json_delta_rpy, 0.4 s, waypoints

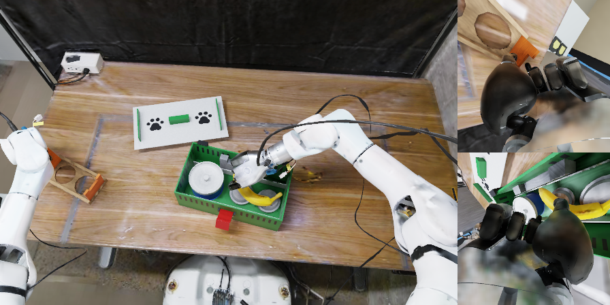R 502 -32 110, 32 15 -94, 30 -95 -5, 45, tips -31 -134 241, -29 -189 242, -7 -144 142, 13 -146 137, 32 -150 128. L 561 621 64, -16 -4 -99, 41 91 -11, 28, tips -33 150 231, -33 186 232, -12 153 144, 5 159 133, 24 162 123. Camera 111 -8 1038, 46 2 -89, 5 -100 0

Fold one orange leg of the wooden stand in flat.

{"right": {"position": {"x": 1.7, "y": -0.9, "z": 6.4}, "rotation": {"roll": -0.1, "pitch": -0.3, "yaw": 0.1}, "grip": 0.50, "thumb": {"thumb_x": 0.1, "thumb_y": -0.1, "thumb_z": 0.0}, "index": {"index_x": 0.0, "index_y": 0.1, "index_z": 0.0}}, "left": {"position": {"x": -1.9, "y": -0.3, "z": -5.4}, "rotation": {"roll": -0.2, "pitch": 0.3, "yaw": 0.1}, "grip": 0.28, "thumb": {"thumb_x": 0.1, "thumb_y": 0.3, "thumb_z": -0.1}, "index": {"index_x": 0.1, "index_y": -0.4, "index_z": -0.1}}}
